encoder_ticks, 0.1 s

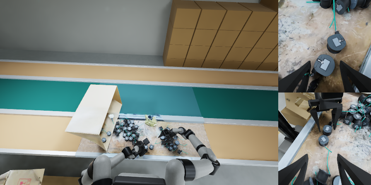R joints -35 55 -51 -77 21 -32 -80, 383 -178 103, -31 72 -62, 92 40 1, 55. L joints 3 36 -47 -126 8 46 -6, 346 -55 24, 39 -58 -71, -83 -56 0, 55. Camera -71 9 1165, 68 1 -74, 4 -100 2
1648,2671,1472,1173,2289,1681,1143,55,2083,2461,1508,615,2135,2575,1980,55

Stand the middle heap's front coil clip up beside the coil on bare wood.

1648,2671,1472,1173,2289,1681,1143,56,2084,2490,1516,559,2154,2603,1989,56
